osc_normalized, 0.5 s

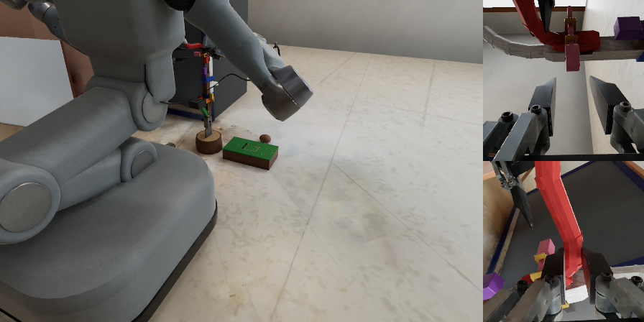R 404 7 494, 38 92 -12, 38 -4 93, 16. L 399 86 458, 62 -78 -1, -2 -1 -100, 31. Camera -670 -640 755, 76 33 -56, 40 -92 0

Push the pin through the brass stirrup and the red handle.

[-0.048, -0.005, 0.000, 0.003, -0.032, -0.011, 1.00, -0.001, 0.002, -0.001, 0.001, 0.000, 0.002, 0.39]
